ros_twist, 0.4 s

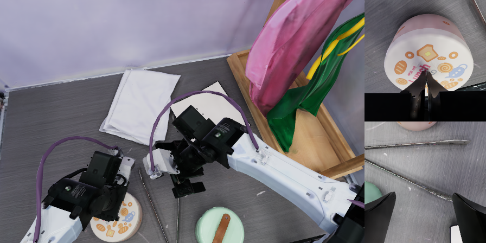R 288 -18 126, -13 64 -76, 98 18 -2, 87. L 243 172 85, 14 -7 -99, -49 -87 0, 0. Camera 147 2 769, 42 -10 -90, -22 -98 0

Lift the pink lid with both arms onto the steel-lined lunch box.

right_twist: {linear: {x: -0.001, y: -0.001, z: -0.001}, angular: {x: 0.00, y: 0.01, z: 0.00}}
right_gripper: {position: 0.088}
left_twist: {linear: {x: 0.032, y: -0.019, z: 0.165}, angular: {x: -0.15, y: -0.24, z: 0.00}}
left_gripper: {position: 0.040}
